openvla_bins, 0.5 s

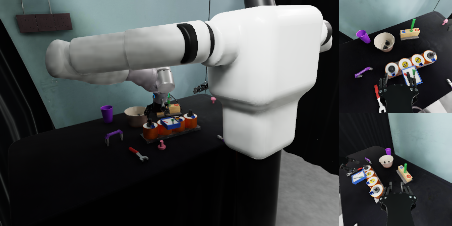R 139 -120 1213, -88 41 25, 11 -34 94, 34. L -55 8 1005, -13 48 87, 98 -7 19, 71. Camera 525, -1 -92 -39

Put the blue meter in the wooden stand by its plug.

131 126 125 128 128 128 123 168 132 114 127 95 119 255
